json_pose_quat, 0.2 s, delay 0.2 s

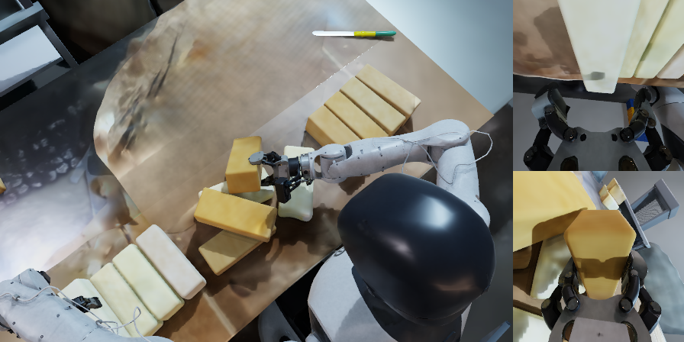R 469 -14 151, 56 81 -15, 61 -28 74, 81. L 405 588 239, -19 8 -98, 5 -99 -9, 120. Camera 158 218 1257, 26 -21 -94, -62 -78 0
{"right": {"position": [0.469, -0.014, 0.151], "rotation": [0.037, -0.466, -0.598, -0.651], "gripper": 0.081}, "left": {"position": [0.405, 0.588, 0.239], "rotation": [0.043, -0.994, -0.027, 0.092], "gripper": 0.120}}

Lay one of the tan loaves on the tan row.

{"right": {"position": [0.469, -0.012, 0.186], "rotation": [0.037, -0.467, -0.599, -0.650], "gripper": 0.040}, "left": {"position": [0.403, 0.590, 0.239], "rotation": [0.046, -0.994, -0.028, 0.096]}}
